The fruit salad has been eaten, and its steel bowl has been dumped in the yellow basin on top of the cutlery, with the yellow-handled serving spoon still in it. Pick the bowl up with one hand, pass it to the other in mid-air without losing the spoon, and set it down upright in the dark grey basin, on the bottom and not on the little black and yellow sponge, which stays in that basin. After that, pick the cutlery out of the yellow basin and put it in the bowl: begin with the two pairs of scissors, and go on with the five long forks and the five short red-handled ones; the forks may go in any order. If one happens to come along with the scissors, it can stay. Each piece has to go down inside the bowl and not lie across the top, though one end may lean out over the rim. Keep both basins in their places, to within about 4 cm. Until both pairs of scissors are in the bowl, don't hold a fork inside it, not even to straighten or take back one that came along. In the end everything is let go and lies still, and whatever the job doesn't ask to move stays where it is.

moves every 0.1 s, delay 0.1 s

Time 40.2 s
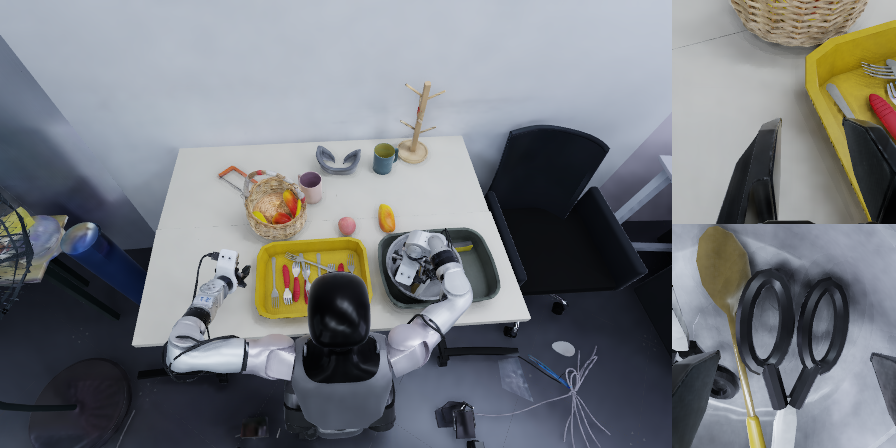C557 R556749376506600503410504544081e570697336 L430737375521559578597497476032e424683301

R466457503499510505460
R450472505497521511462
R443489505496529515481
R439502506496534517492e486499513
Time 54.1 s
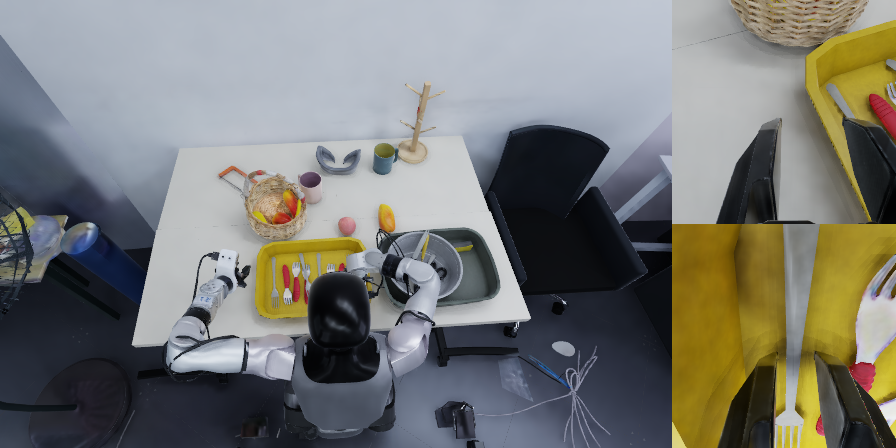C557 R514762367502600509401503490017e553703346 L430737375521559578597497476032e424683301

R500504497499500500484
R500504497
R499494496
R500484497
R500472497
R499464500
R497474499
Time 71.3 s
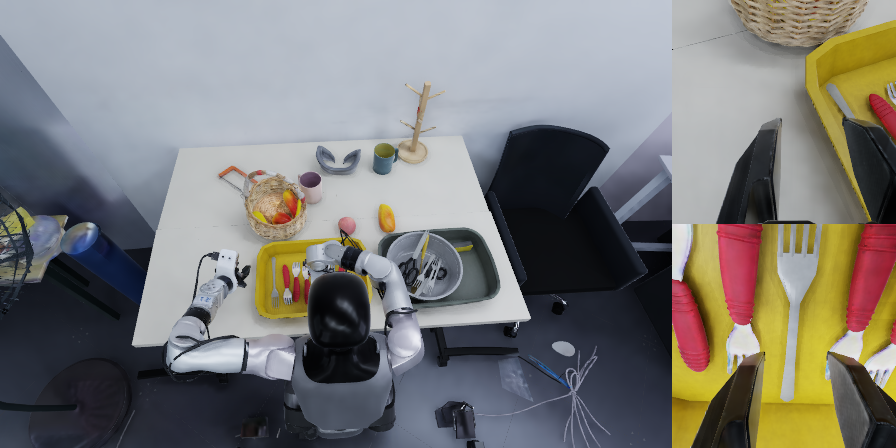C557 R487754372502599515400503492032e527698348 L430737375521559578597497476032e424683301

R499498501
R499498500
R499498500
R499498501
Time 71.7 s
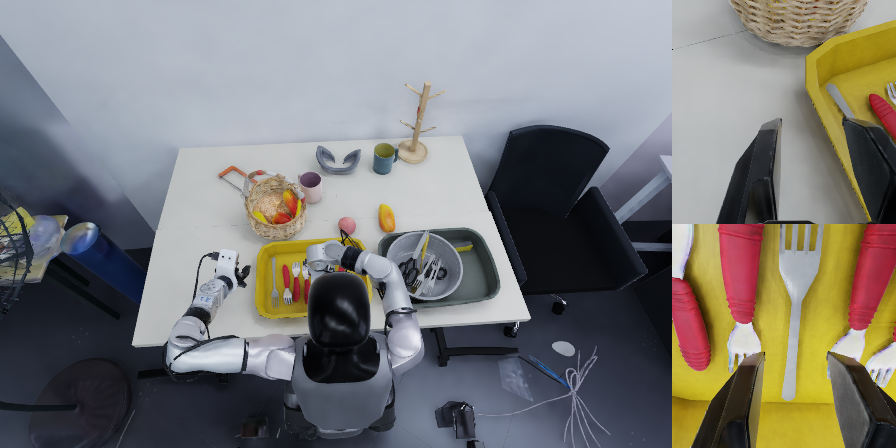C557 R487754373502599515400504493032e527698348 L430737375521559578597497476032e424683301

hold
hold
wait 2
R499512502500501501500
R498523504
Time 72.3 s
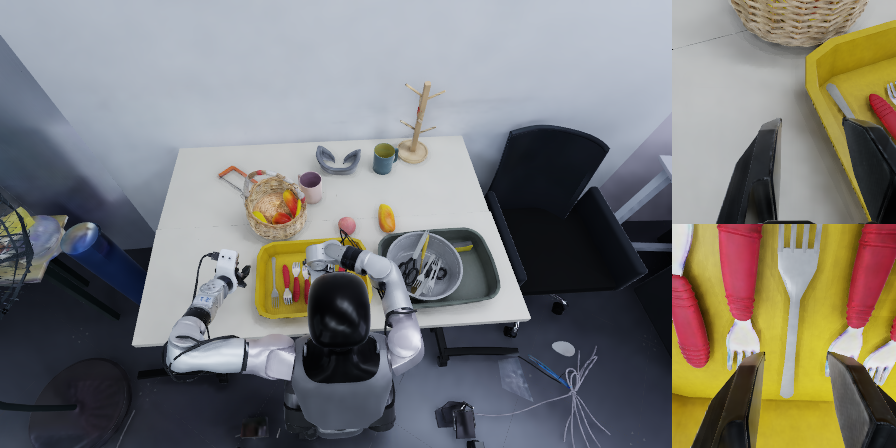C557 R487754373502599516400503492032e527699348 L430737375521559578597497476032e424683301

R499527505
R502524505
R504516504
R504511502
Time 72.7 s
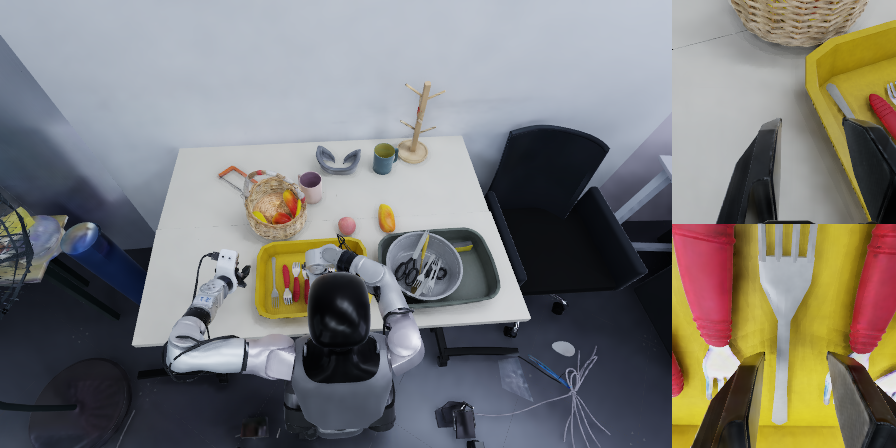C557 R485761374501599516400502492032e524702347 L430737375521559578597497476032e424683301

R503506501500501500493
R503506501500501500493
R503506500
R503505499
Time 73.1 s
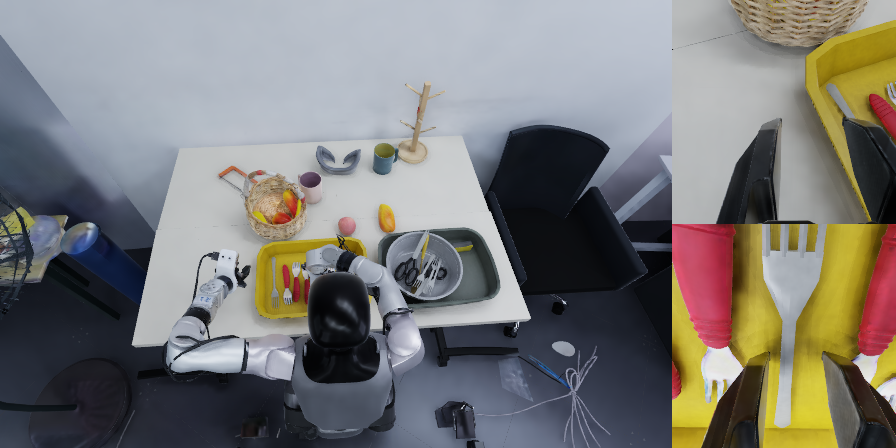C557 R486762375501599517400502492026e523703347 L430737375521559578597497476032e424683301

R503506498499501500475
R503506498499501500475
R502506498499501500483
R502506498498500500483
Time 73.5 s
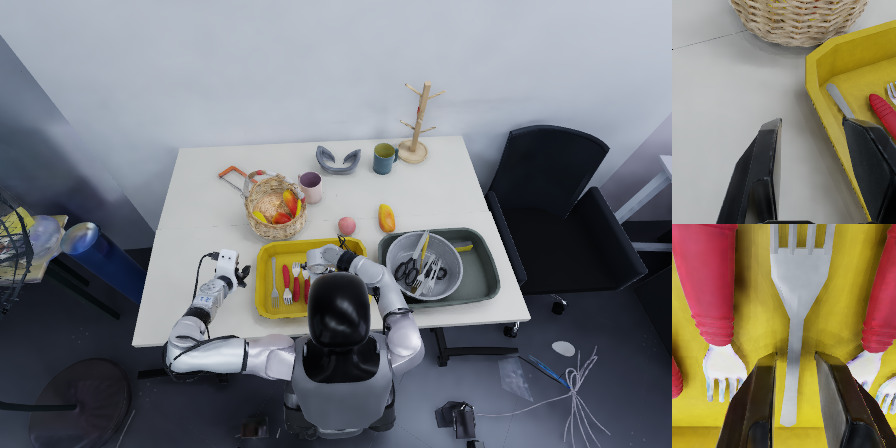C557 R486762375501599517400502493018e523703347 L430737375521559578597497476032e424683301

R502506497498500500483
R501506497
R501496497
R502485497
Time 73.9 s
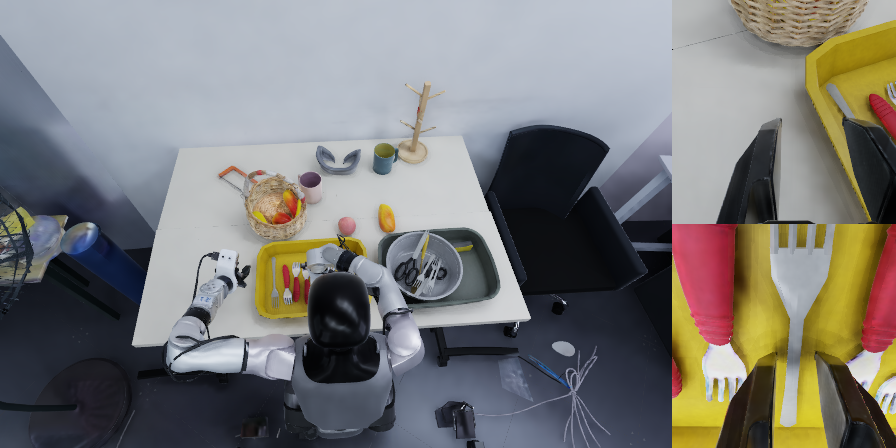C557 R486762375501599517400502493018e523702347 L430737375521559578597497476032e424683301

R502474497
R497465498
R496476497
R497488497
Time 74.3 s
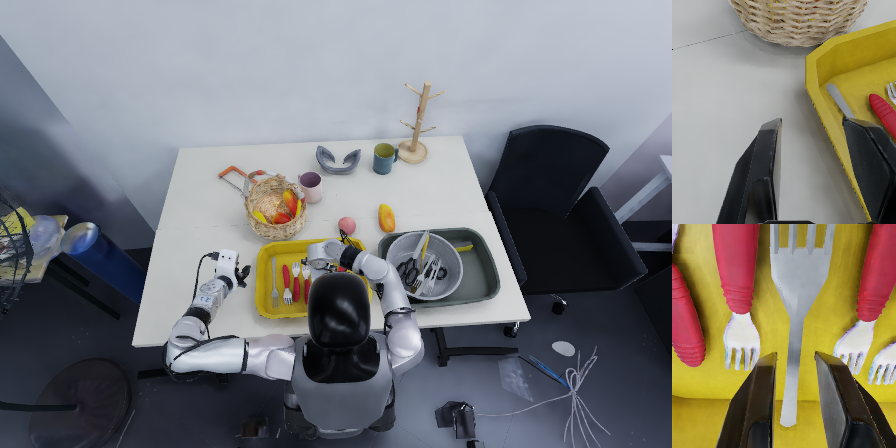C557 R487754375502599516400503493018e526699348 L430737375521559578597497476032e424683301

R498496498
R499497500
R499497500
R498497500
R499497500
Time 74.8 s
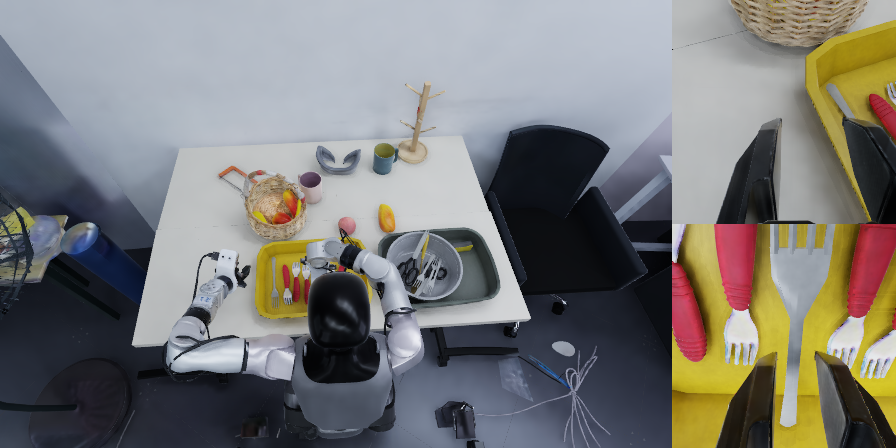C557 R487753375501599515400502493018e526698348 L430737375521559578597497476032e424683301

R499498500
hold
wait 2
R503484500
R506469500
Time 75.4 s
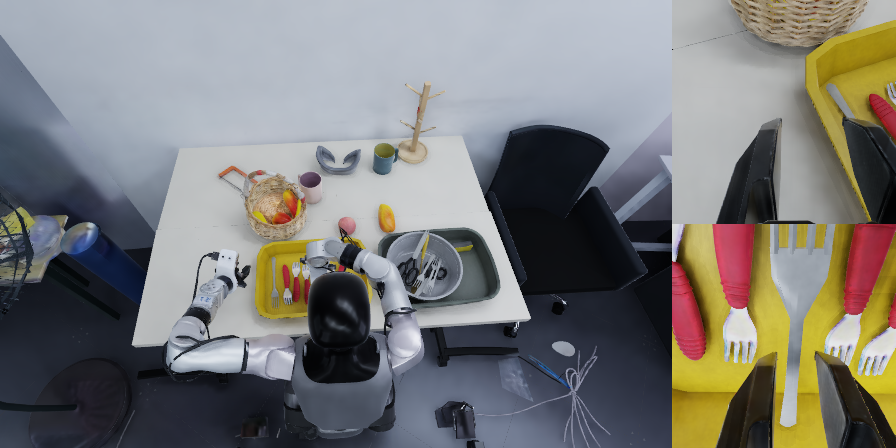C557 R487751375501599516400502493018e529696348 L430737375521559578597497476032e424683301

R525463502503504499490
R541469501504508499490
R559478503507513498490
R562485501508513498490
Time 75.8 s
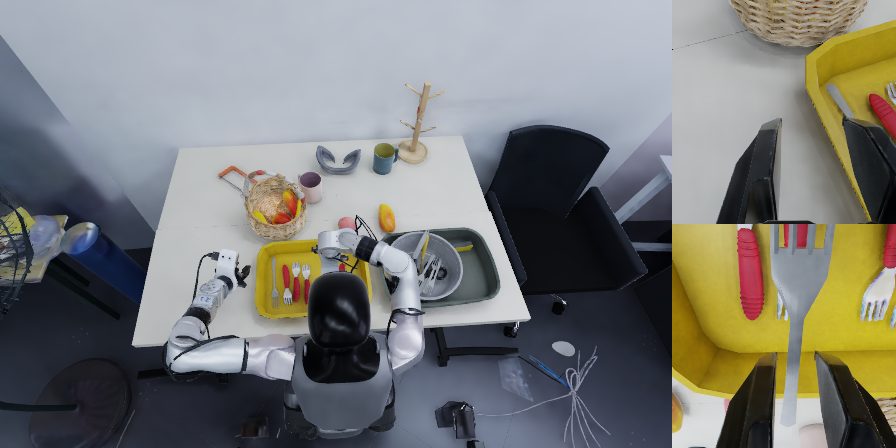C557 R498740378504598520400504502018e539691349 L430737375521559578597497476032e424683301

R567490502508513497490
R568491503509513497490
R568491505509513497490
R569491506510514497490
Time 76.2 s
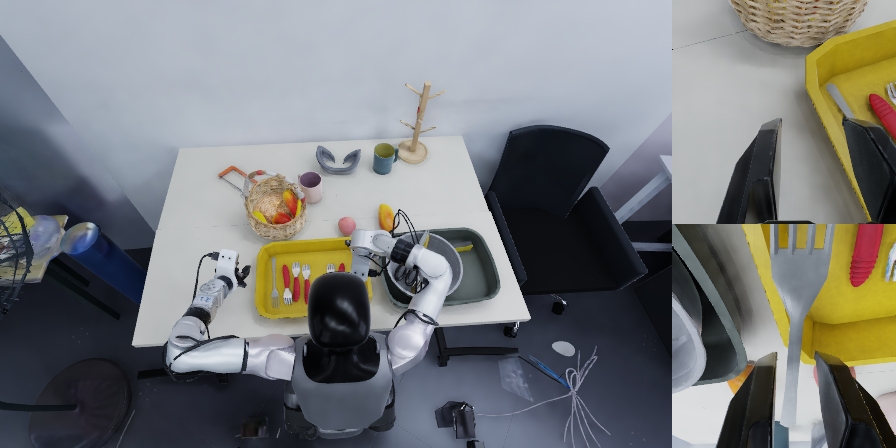C557 R523735380511595528402505521018e558687343 L430737375521559578597497476032e424683301

R568491506510513497490
R568491506509513496490
R560501506508511497490
R554510506506510497490
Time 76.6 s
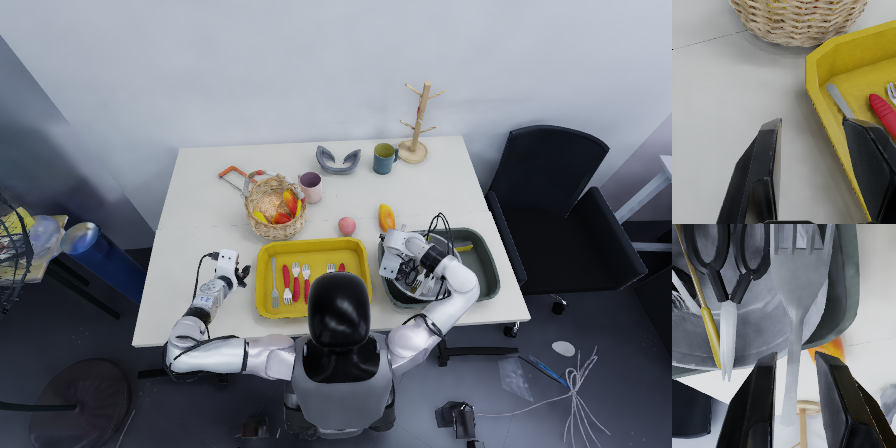C557 R546732383519591536408504539018e570685334 L430737375521559578597497476032e424683301

R538527504504506497490
R523537503502502498490
R511538502
R506533502
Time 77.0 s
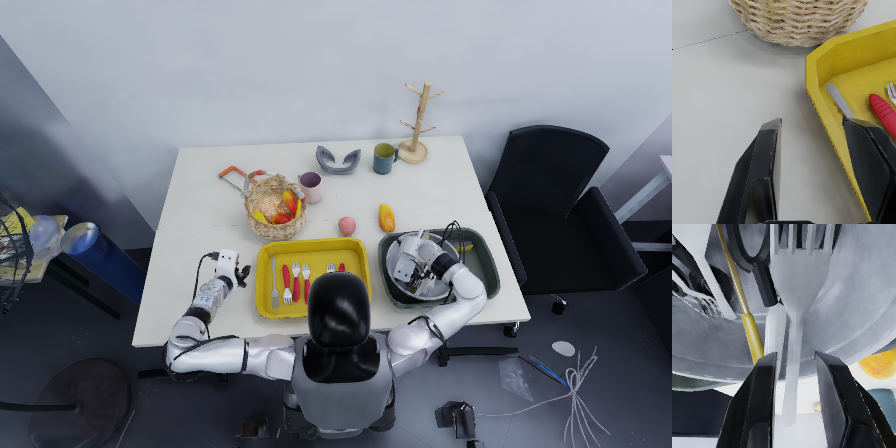C557 R557741384523590538411504544018e574688330 L430737375521559578597497476032e424683301

R504519502
R504509502
R505503501
R504503500
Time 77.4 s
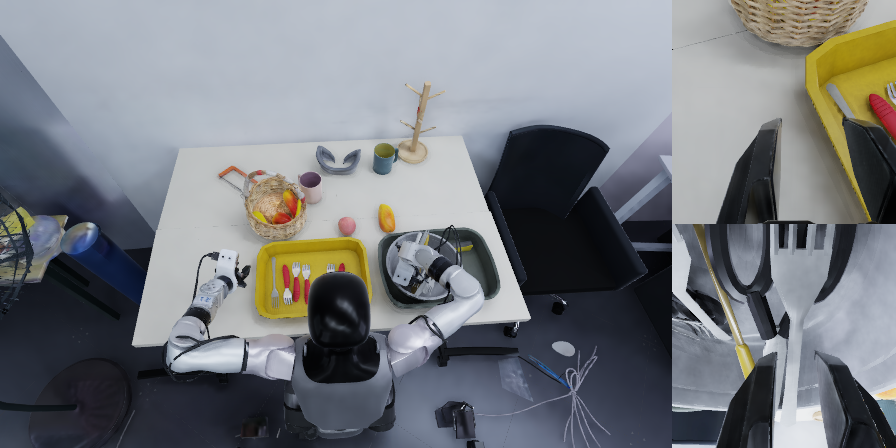C557 R558747384522590538410503544018e574690331 L430737375521559578597497476032e424683301

R504502500
R504502499
R503502500
R502502500
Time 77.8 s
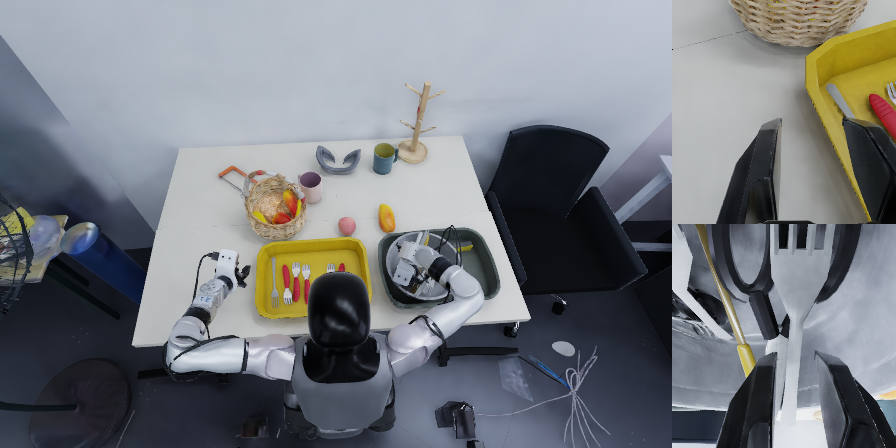C557 R558747384523589539411504544018e574690331 L430737375521559578597497476032e424683301

hold
hold
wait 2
R500500500500500500515
R500500500500500500515
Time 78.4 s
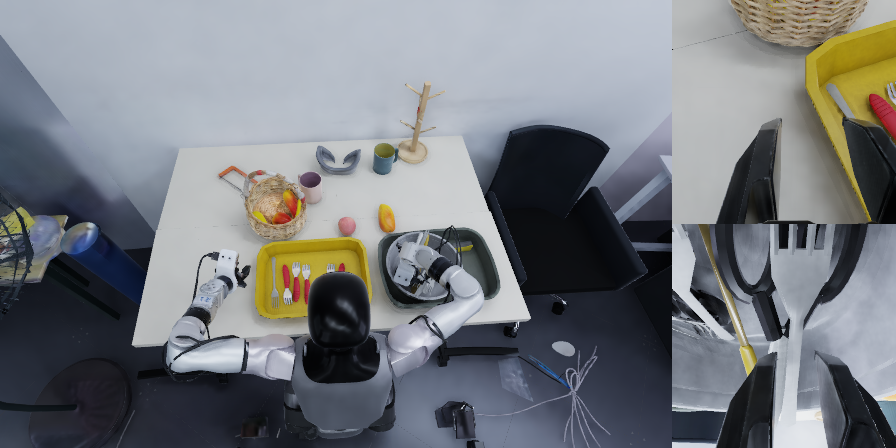C557 R559748384524589539411504545019e574691331 L430737375521559578597497476032e424683301

R500499500500500500512
L500499500
R503484498 L505497497499496502500
R505468496 L510496494497492504500
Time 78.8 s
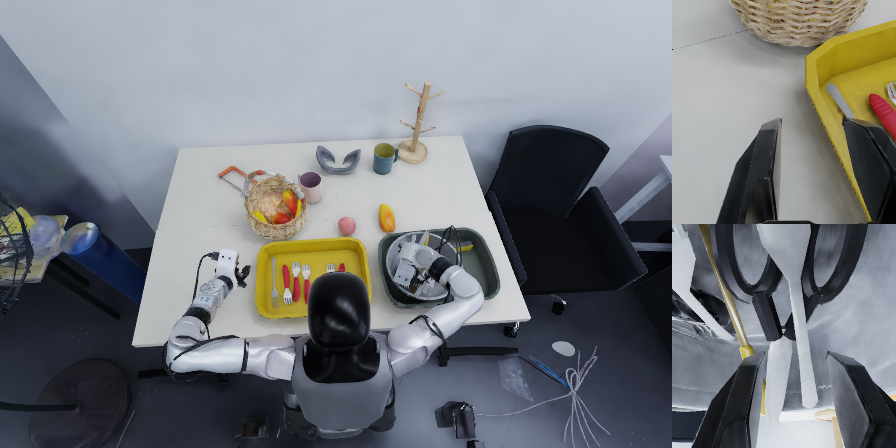C557 R559747384524589539411504545031e574690331 L430737375520559578597498476032e424683301

R522463485497500498500 L525504487495486506500
R534468475494499496500 L537514482493481507500
R552479464492500493500 L548528477492477508500
R558485461491499492500 L551536476491475509500
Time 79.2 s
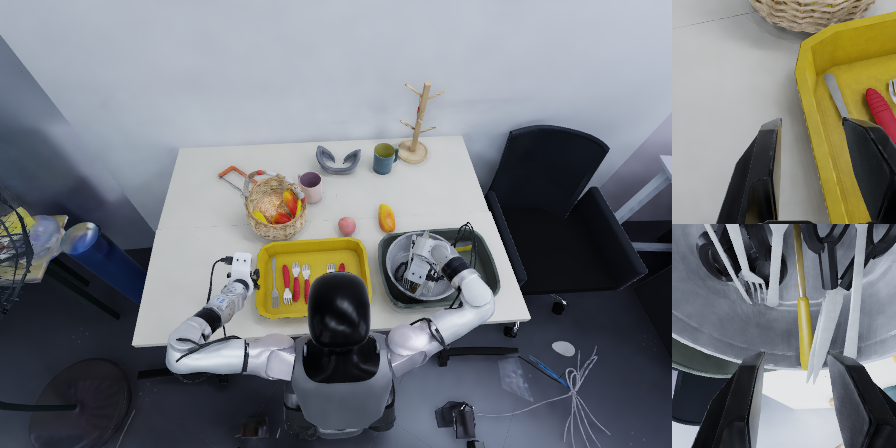C557 R570736379529589536412510546031e577685324 L438740370500565576600505495032e424684301

R562489460491499491500 L535540485494484507500
R562491460490498491500 L514540496497492505500
R554493465491499492500 L495525502500496505500
R546495471492499493500 L499511502
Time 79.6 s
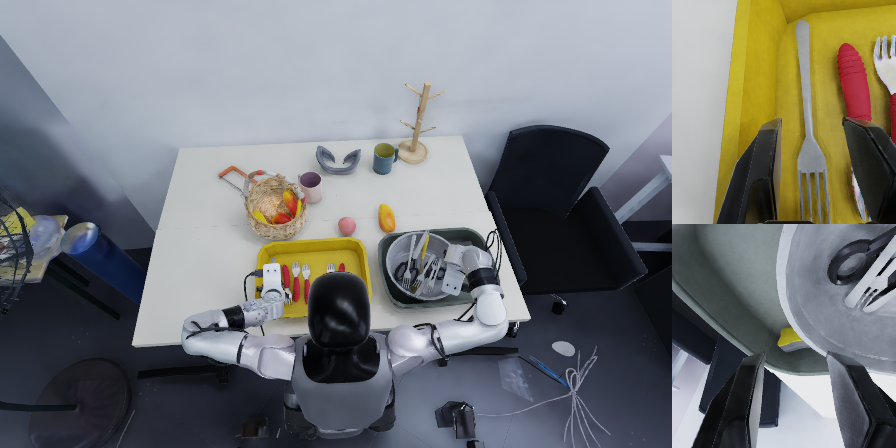C557 R591731367537588528413523544031e580682314 L450753366483570569599511512032e424700313

R526497483495500496500
R513498491497500498500 L503501499
R502499498 L503501499
L504501499
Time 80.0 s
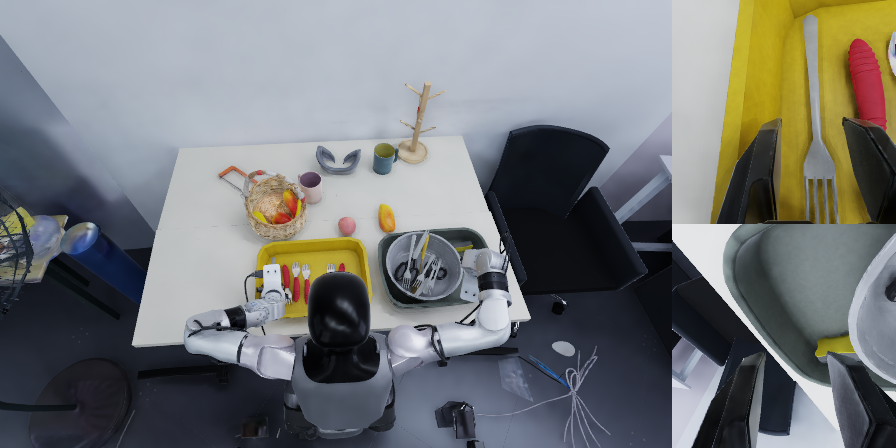C557 R600730362541588524414529542031e581681312 L449755367481569569598513514032e424702314

L503500499
L502500499
hold
hold
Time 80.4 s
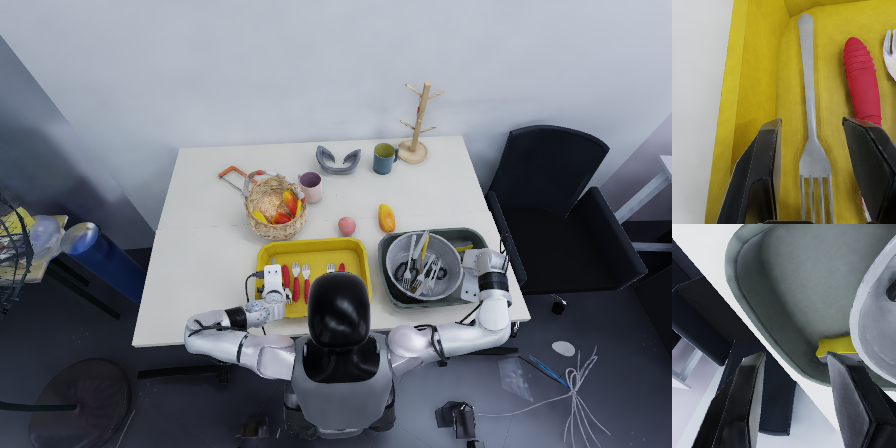C557 R600730362541588524414529542031e581681312 L450755367482569570598513513032e424702314

hold
L500511503493499499500
L499521507486498497500
L498527507483497497500
L496525505485497498500
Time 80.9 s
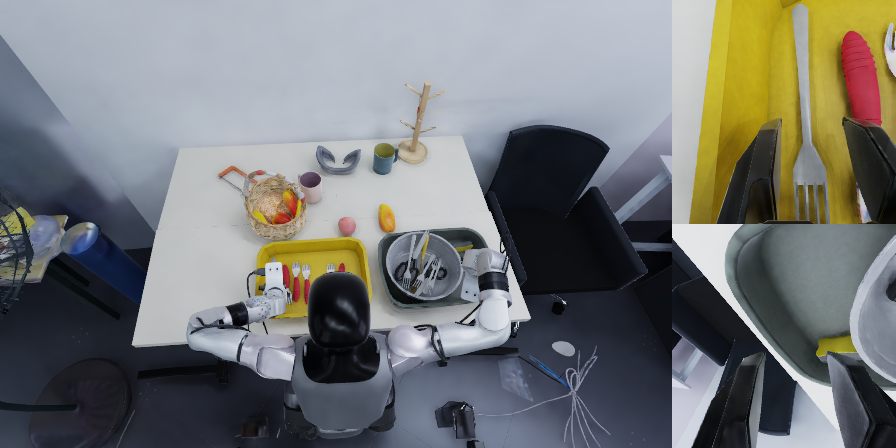C557 R600730362541588524414529542031e581681312 L450758368483575564599512513032e425703316

L497516503490498499500
L497509501493498500500
L499504500496499500500
L500503499e500507498
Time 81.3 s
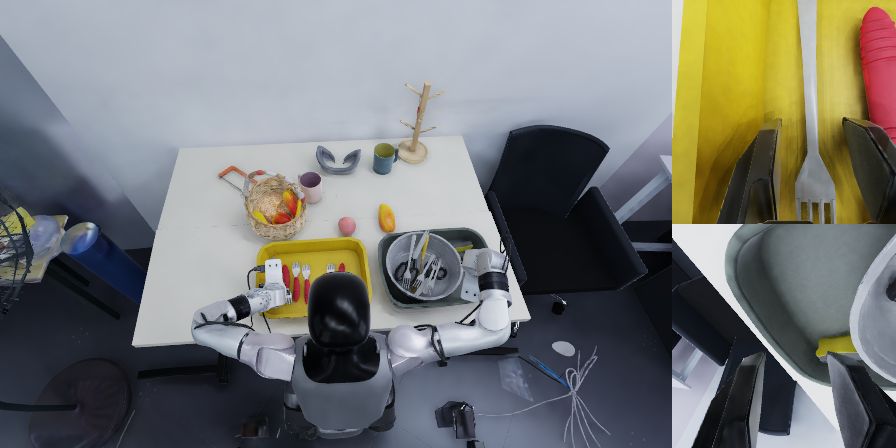C557 R600730362541588524414529542031e581681312 L449763370483582555598512514032e426705319

L500504499498500500468e500509497
L501503500499500500468
L500503499499500500481
L500504498498500500482
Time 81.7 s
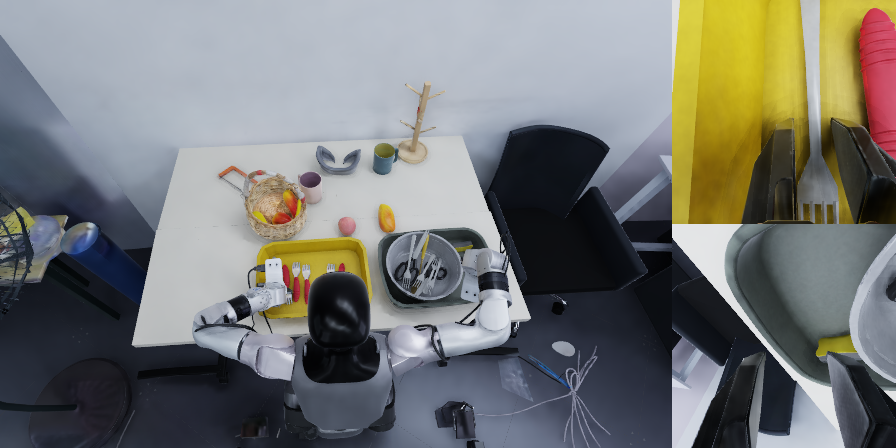C557 R600730362541588524414529542031e581681312 L450763370483582555598512514019e427707319

L500504498498500500482
L500503498
L501492498505501500490
L500482498512502501490e494500486
L501470501519503501490e491497481
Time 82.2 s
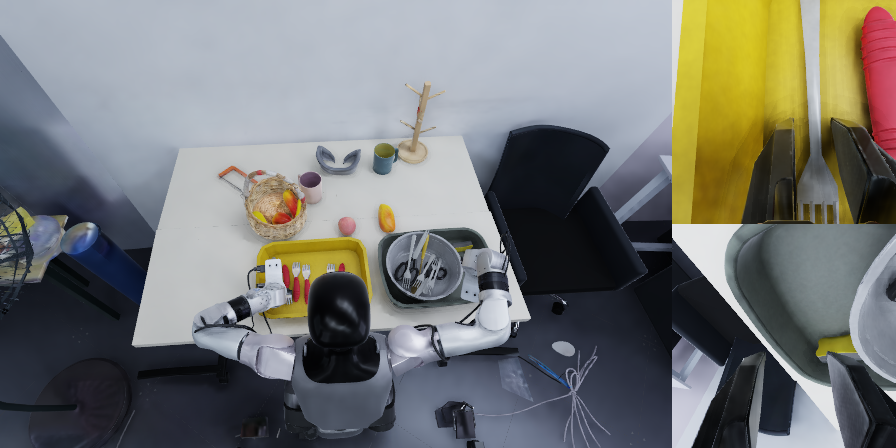C557 R600730362541588524414529542031e581681312 L449763369482581556598512514019e426706317

L503458509525503501490
L503466511519502500490
L503481507510501500490
L502492504504500499490
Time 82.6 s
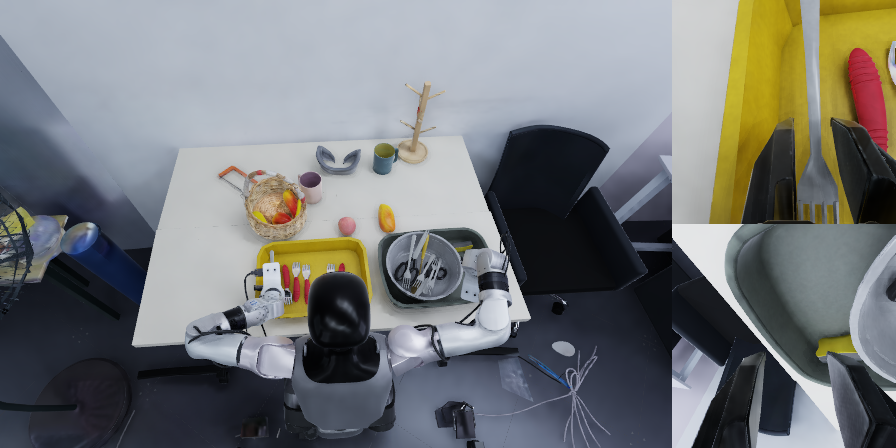C557 R600730362541588524414529542031e581681312 L449754369482568571598512513019e424705312

L500496503
L500496503
L500497502
L499498502
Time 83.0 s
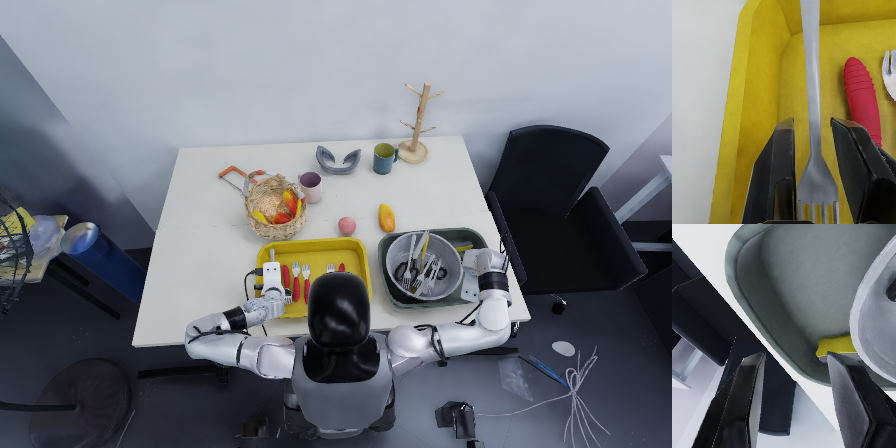C557 R600730362541588524414529542031e581681312 L449753370482567573598511514019e424705312

hold
hold
hold
hold
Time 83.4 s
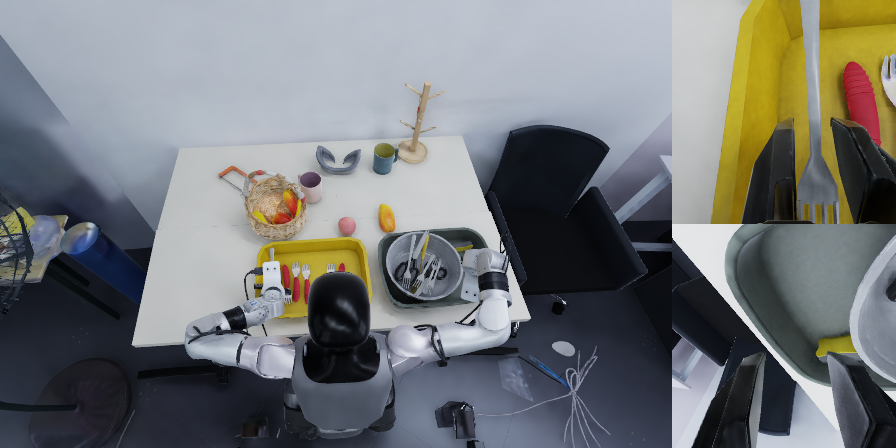C557 R600730362541588524414529542031e581681312 L449753370483566573598511514019e424705312

L509493500500503499490
L519487500500505498490
L540485500500508495490
L553488500500510494490
L568489499500513492490
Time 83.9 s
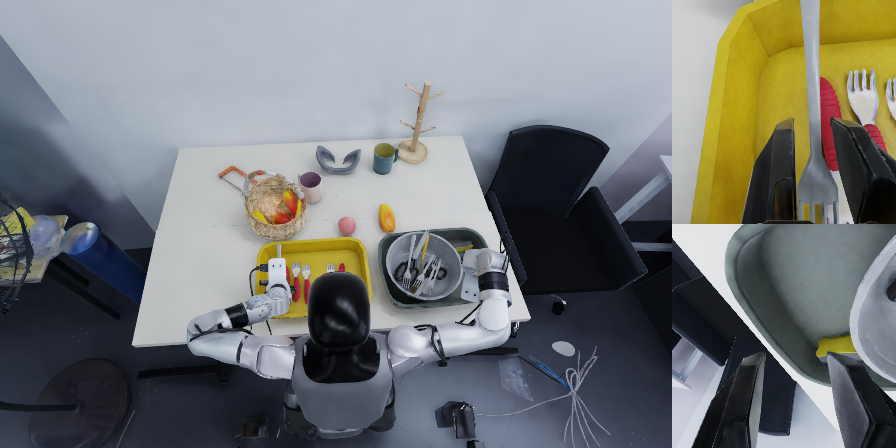C557 R600730362541588524414529542031e581681312 L458749372489565575599507508019e426706315

L571489499500513493490
L576490498499514493490
L574491499499514494490
L574491499499514495490
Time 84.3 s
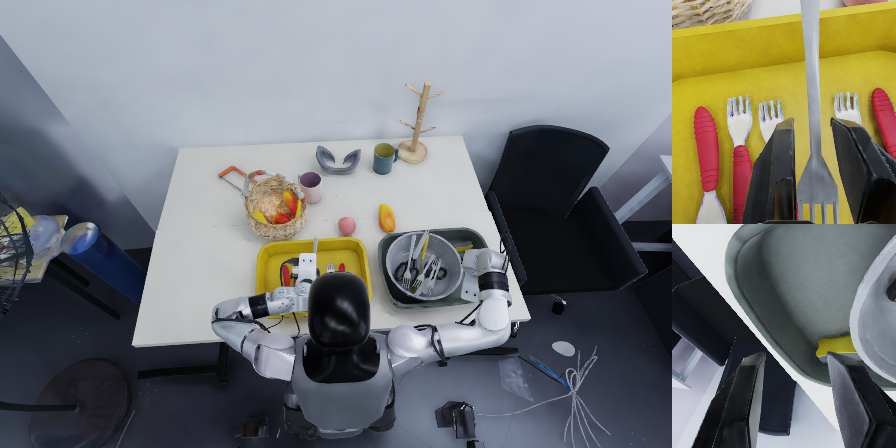C557 R600730362541588524414529542031e581681312 L484743374510563577600495491019e436715328

L573491499499513495490e553514526
L574490500500513494490e555511521
L574488502501513494490
L574484506503513493490
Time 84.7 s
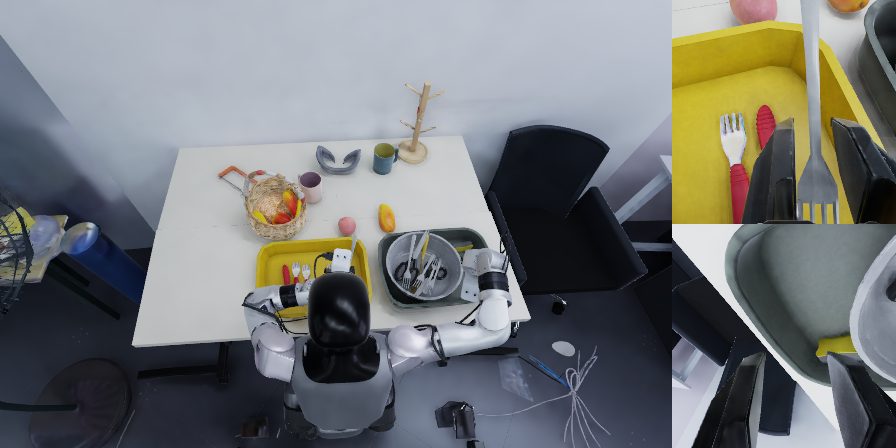C557 R600730362541588524414529542031e581681312 L511740375528562574596487475019e455720338

L576485504502514493490
L575488502502514494490
L575488502502514494490e554490497
L569494502502513494490e551491491
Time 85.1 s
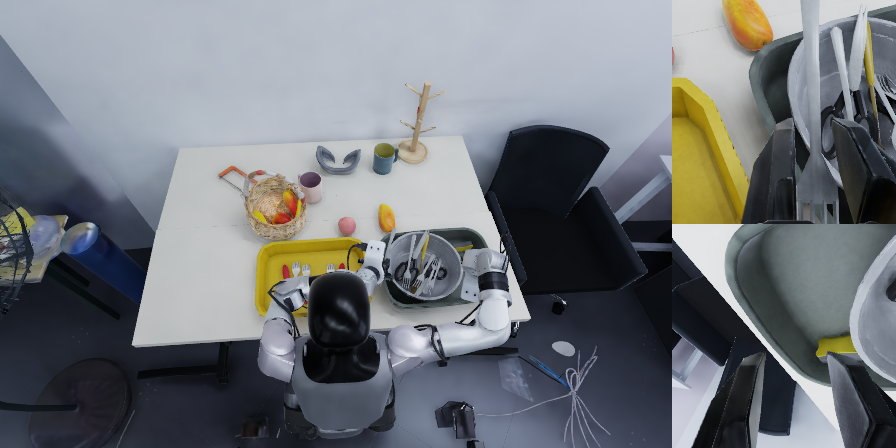C557 R600730362541588524414529542031e581681312 L538734378545556569589478460019e473716342

L562497504502511494490
L542514505502507497490
L529530502501504498490
L513537501
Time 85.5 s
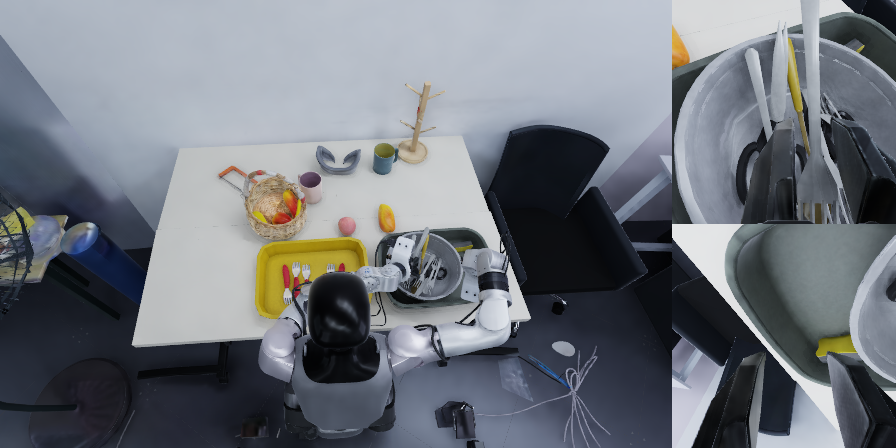C557 R600730362541588524414529542031e581681312 L558737380557552564582472450019e488714339

L508533497503502501490
L505517497503502501490
L506505494503503500490
L507498494502503500490
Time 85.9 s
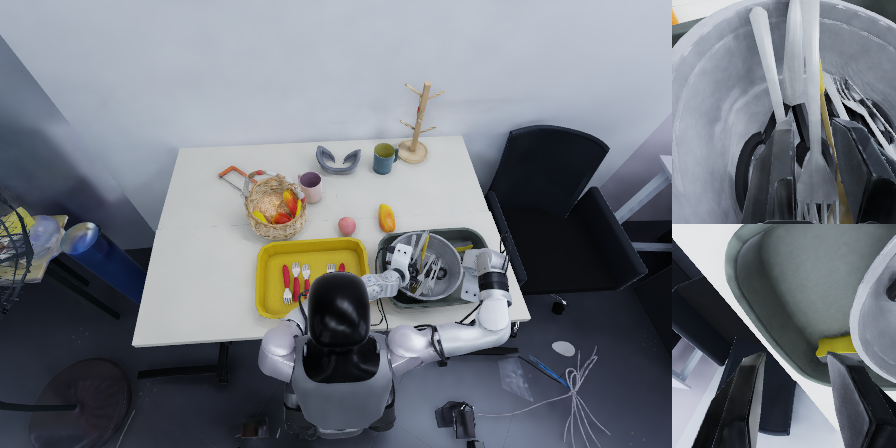C557 R600730362541588524414529542031e581681312 L558748381555552565583473451019e491717335

L507497493502503500490
L507497493502503500490
L507496493502503500490
L506496494
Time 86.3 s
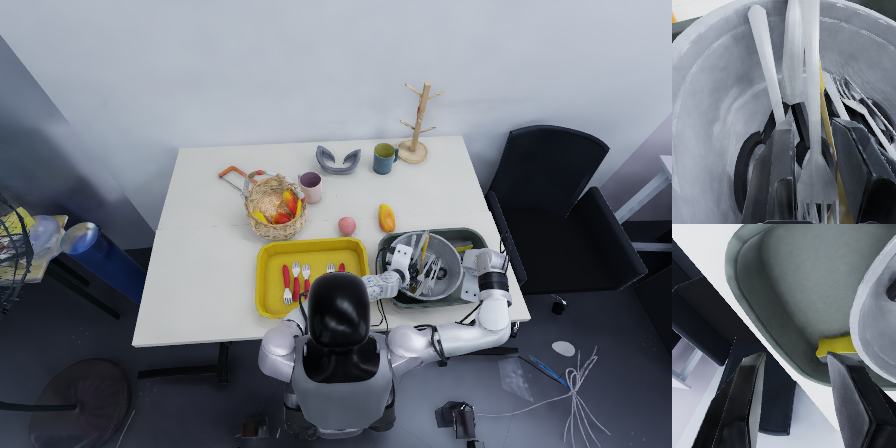C557 R600730362541588524414529542031e581681312 L559748381556552565583473451019e491717335

L504497496
L502499498
hold
hold
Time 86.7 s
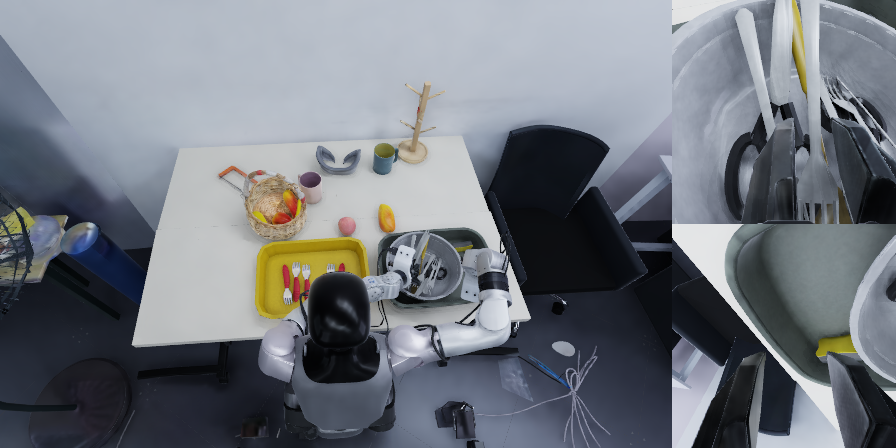C557 R600730362541588524414529542031e581681312 L560747380557551564582474449019e492717335

hold
L500500500500500500515
L500500500500500500515
L500500500500500500512
L500500500
L495486500
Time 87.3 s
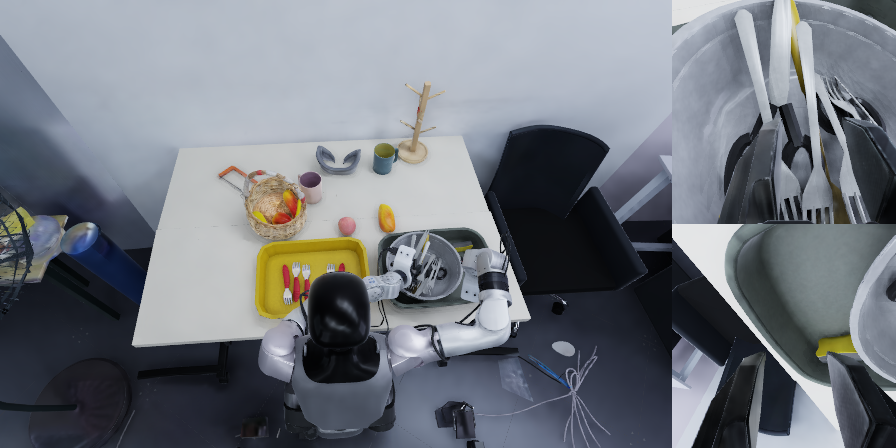C557 R600730362541588524414529542031e581681312 L560747380557551565582474449032e491717335

L490472501
R493497501500499501500 L472473500499499501500
R487493502499498502500 L456482501498497502500
R470496505498496504500 L439492501498496503500
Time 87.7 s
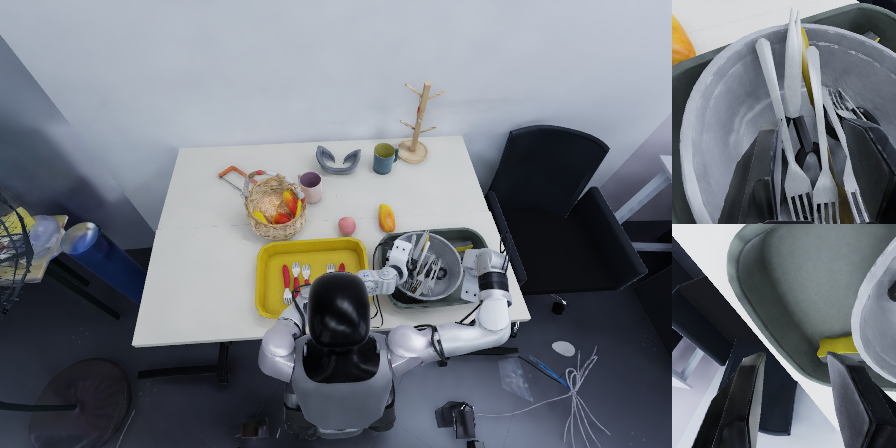C557 R600729362541588524414529542031e581681312 L553740382554551567583476450032e484716339

R458501507497495505500 L433494500499497503500
R442508509496493507500 L429494500500497502500
R433509511496492508500 L428494501500497502500e440509490
R428511510495492508500 L428493502500496502500e442506484
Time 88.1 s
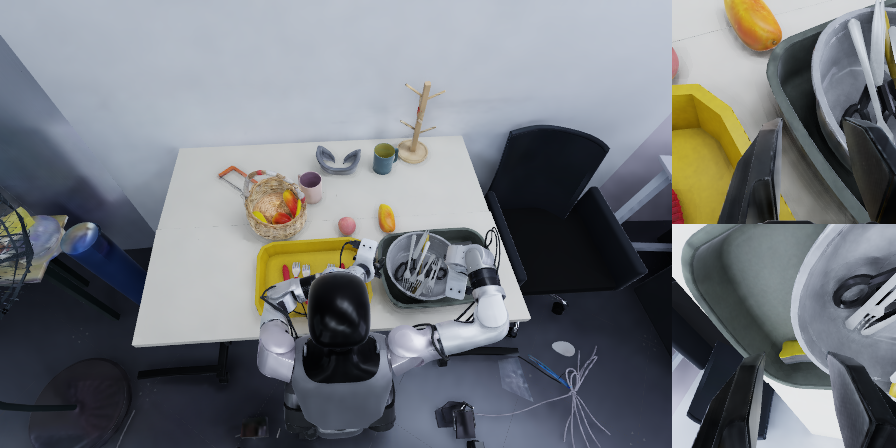C557 R585730364536591522410527534031e580681315 L527740382547555569587481456032e463720340

R427511509494493508500 L428492503501496502500
R427511509494493509500 L426490505502495503500
R428511509495493509500 L427492503501496503500
R429510508495494508500 L427492502501496502500
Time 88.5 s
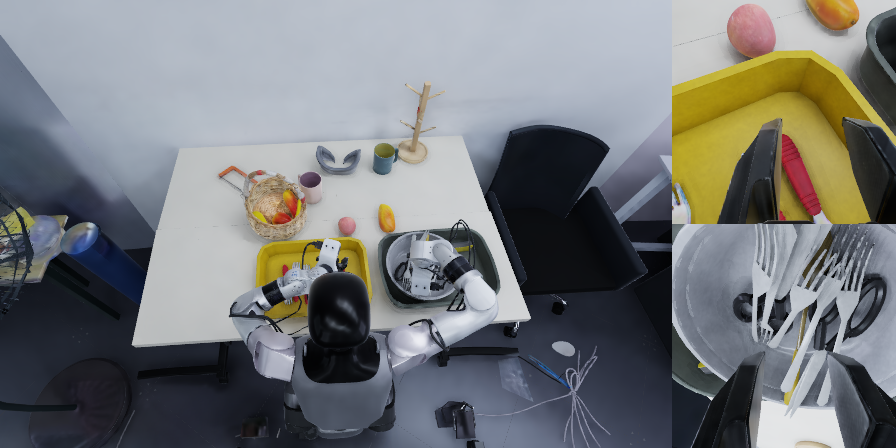C557 R560734367525595519405521522031e576683325 L500740382539557572591486461032e442719331

R430509509495494508500 L426493501502495502500
R430508509495494508500 L426492500502495502500e461474453
R431507511495494508500 L426489500503495502500e470469452
R432506512496495508500 L424486501505495503500
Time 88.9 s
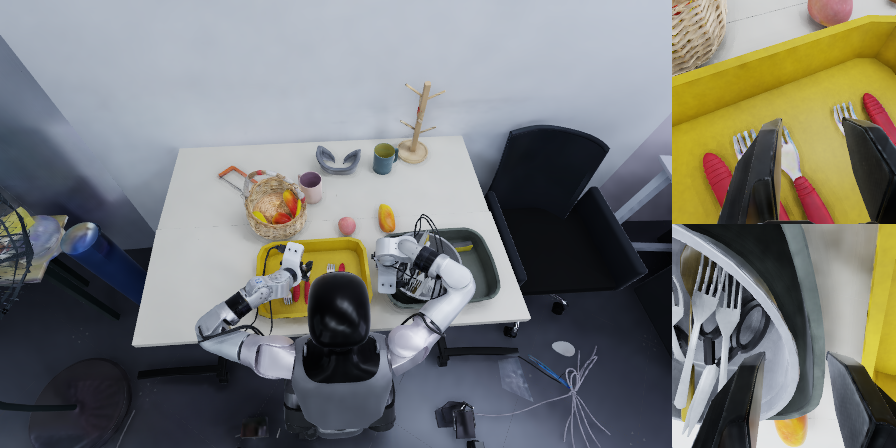C557 R535739368516598513402514510031e566686338 L473741379533561572594489467032e427709316

R433505513496495508500 L422484501506494504500
R440511512496496508500 L425482502507495503500
R445516512497496508500 L427479504508495503500
R465524510498498505500 L442474510511497502500
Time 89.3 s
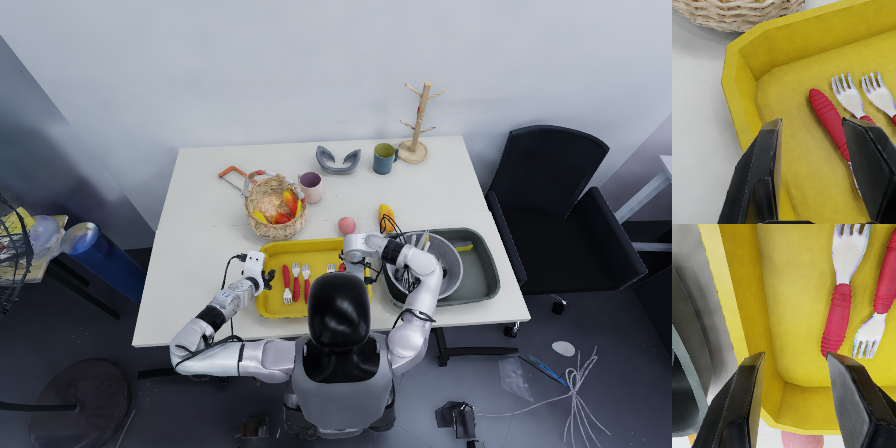C557 R512743371507600507400507502031e551691347 L445744373524566571596493474032e422695301

R483530509 L449470513512497503500
R498520507 L467476511508499506500
R500507505 L482488505503499504500
R500498503 L493494503
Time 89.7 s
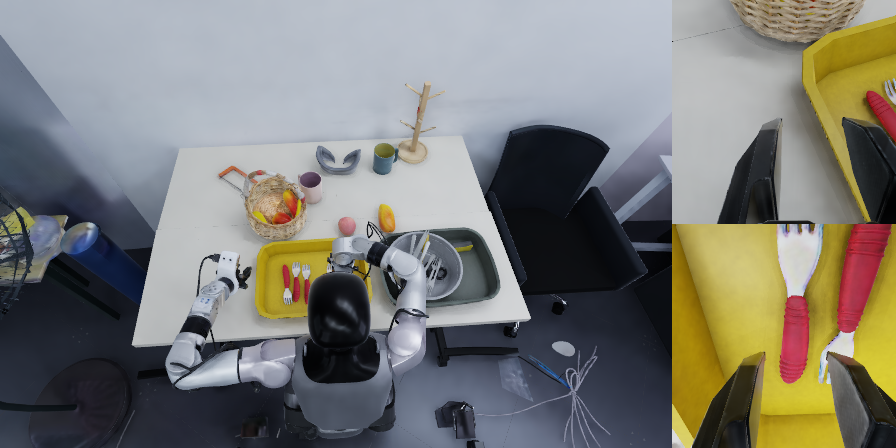C557 R505752372503600505400503501031e543697349 L431738374521559578597496476032e421696295

R500498502 L495497502
R499498501 L495497502
R499498501 L495497502
R499497501 L496497502
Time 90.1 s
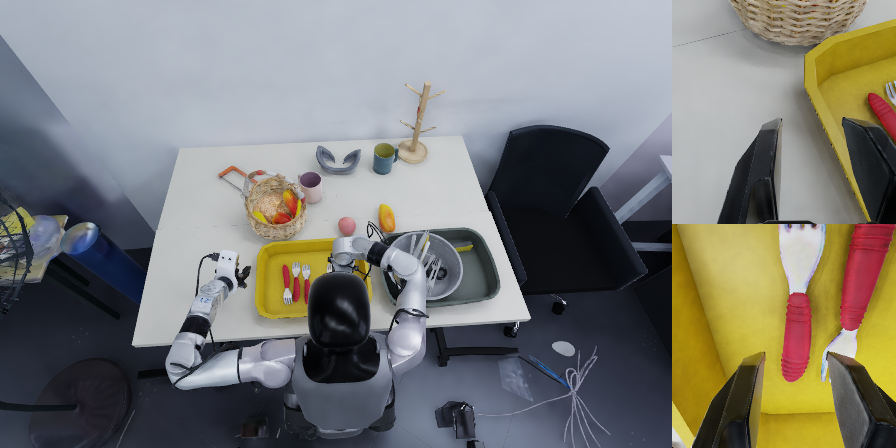C557 R505753373504600505400504502031e543697349 L430738374521559578597497476032e421696295

R499497501 L498498501
R499498501
hold
hold
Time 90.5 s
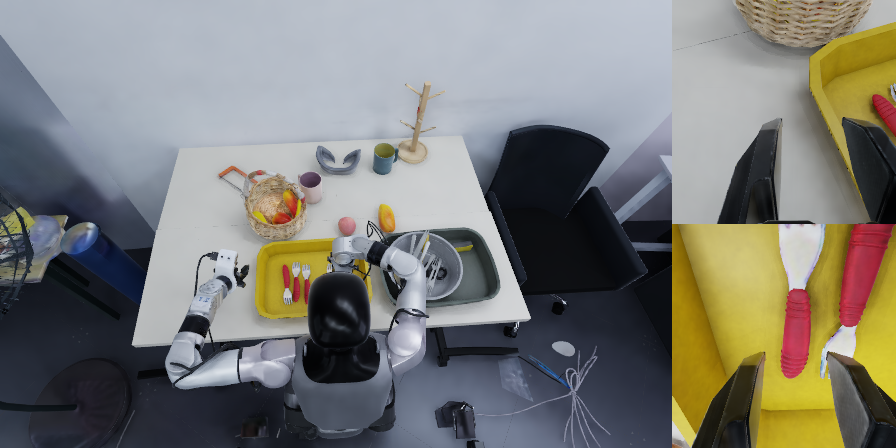C557 R505752373504600506400504501031e543697349 L429737375520559578597498477032e421695295

hold
R500512501
R500523503501500501500
R501527503
R503524503
